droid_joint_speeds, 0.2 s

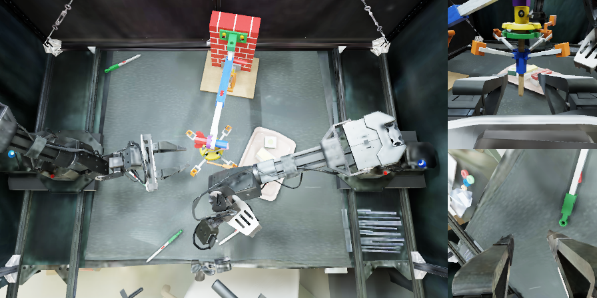R joints 12 30 -7 32 87 -36, -202 -94 100, -45 -41 -79, 60 52 -61, 31. L joints -18 2 67 -30 -68 11, -14 89 152, 16 -98 -9, -99 -16 0, 37. Camera -165 -10 877, 23 -1 -97, -1 -100 1

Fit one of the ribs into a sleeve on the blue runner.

[0.18, 0.34, -0.44, -0.51, 0.32, 0.49, 0.50, 0.00, -0.02, 0.00, -0.01, 0.01, 0.01, 0.38]
